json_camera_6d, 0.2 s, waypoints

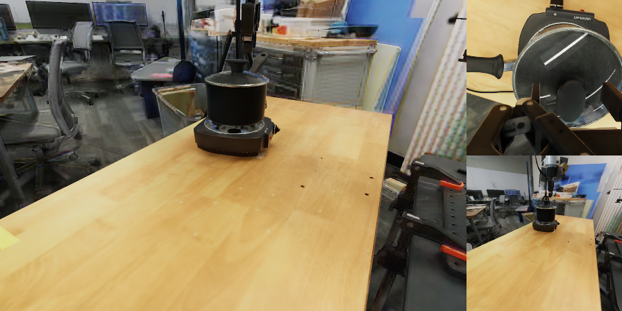R 42 -268 678, -2 85 52, -19 51 -84, 66. Camera 331, 1 -89 -45
{"arm": {"position": [0.042, -0.268, 0.678], "rotation": [0.982, 0.111, -0.151, -0.187, 0.509, -0.840], "gripper": 0.066}}

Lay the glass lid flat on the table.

{"arm": {"position": [0.013, -0.256, 0.683], "rotation": [0.987, 0.088, -0.135, -0.160, 0.446, -0.881], "gripper": 0.066}}
